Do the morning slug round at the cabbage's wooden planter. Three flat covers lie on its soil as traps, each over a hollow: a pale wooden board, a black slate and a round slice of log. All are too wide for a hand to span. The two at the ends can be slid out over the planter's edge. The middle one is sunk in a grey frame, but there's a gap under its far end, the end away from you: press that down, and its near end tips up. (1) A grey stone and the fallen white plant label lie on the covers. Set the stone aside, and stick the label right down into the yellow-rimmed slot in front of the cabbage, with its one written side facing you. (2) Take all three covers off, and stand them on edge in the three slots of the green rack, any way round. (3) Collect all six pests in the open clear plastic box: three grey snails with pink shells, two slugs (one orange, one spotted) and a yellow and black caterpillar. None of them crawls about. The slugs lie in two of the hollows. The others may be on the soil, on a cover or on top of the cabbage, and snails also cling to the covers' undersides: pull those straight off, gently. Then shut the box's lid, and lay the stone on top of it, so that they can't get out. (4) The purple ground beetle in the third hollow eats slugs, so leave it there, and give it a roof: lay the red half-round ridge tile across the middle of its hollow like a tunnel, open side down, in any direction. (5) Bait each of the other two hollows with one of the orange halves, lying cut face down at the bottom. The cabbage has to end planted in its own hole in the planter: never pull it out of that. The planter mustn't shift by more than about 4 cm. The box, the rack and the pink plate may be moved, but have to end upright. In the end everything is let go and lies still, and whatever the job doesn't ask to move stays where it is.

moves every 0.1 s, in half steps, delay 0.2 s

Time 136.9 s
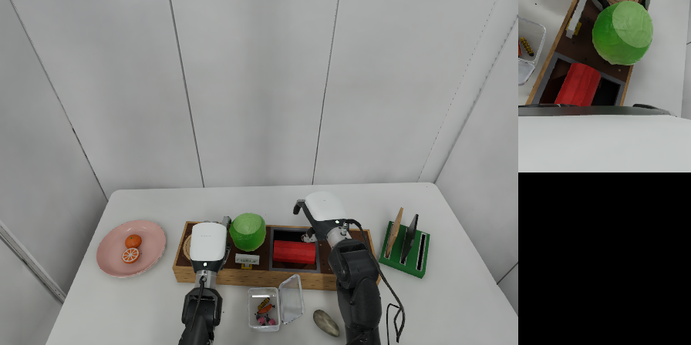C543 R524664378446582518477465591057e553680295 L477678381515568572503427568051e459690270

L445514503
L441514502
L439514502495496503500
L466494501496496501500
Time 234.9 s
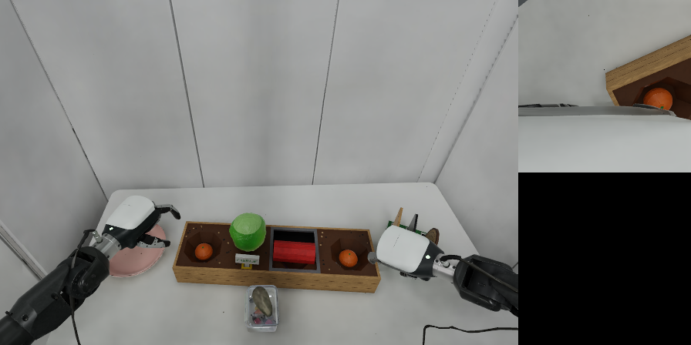C543 R577672352504600507413500549057e637609280 L442658370544585529529456585058e386634275

hold
hold
hold
hold
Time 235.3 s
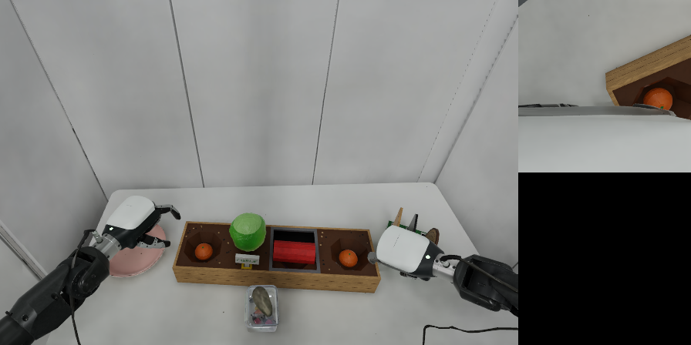C543 R577672352504600507413500549057e637609280 L443659370544585529529456585058e386634275

hold
hold
hold
hold
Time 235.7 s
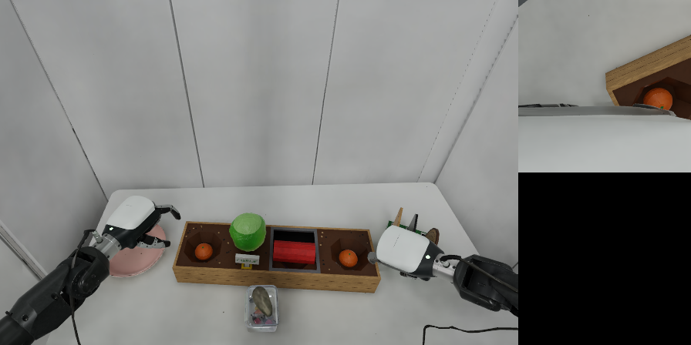C543 R577672352504600507413500549057e637609280 L443659370544585529529456585058e386634275

hold
hold
hold
hold
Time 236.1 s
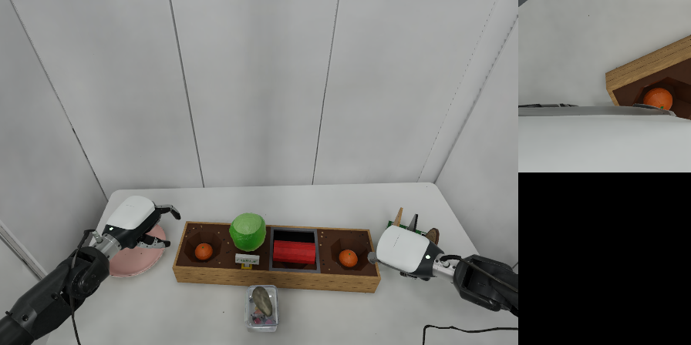C543 R577672352504600507413500549057e637609280 L443659370544585529529456585058e386634275

done
